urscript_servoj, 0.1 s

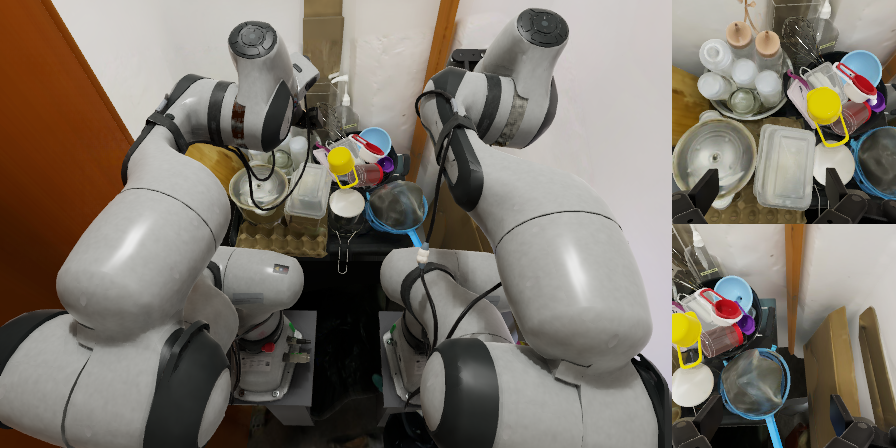R joints -5 -64 -6 -159 -1 125 -9, 353 -259 448, 51 1 -86, -1 -100 -1, 90. L joints -6 -60 -8 -160 -2 130 -12, 368 123 431, 52 -1 -86, 0 -100 2, 90. Camera -309 -5 959, 60 3 -80, 2 -100 -2
servoj([-0.0879, -1.1136, -0.1120, -2.7768, -0.0104, 2.1779, -0.1549]) # right
rq_move(0) # right
servoj([-0.1095, -1.0547, -0.1401, -2.8000, -0.0293, 2.2750, -0.2084]) # left
rq_move(0) # left

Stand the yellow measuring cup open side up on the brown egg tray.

servoj([-0.1805, -0.8266, -0.1115, -2.8247, -0.1105, 2.5724, -0.1791]) # left
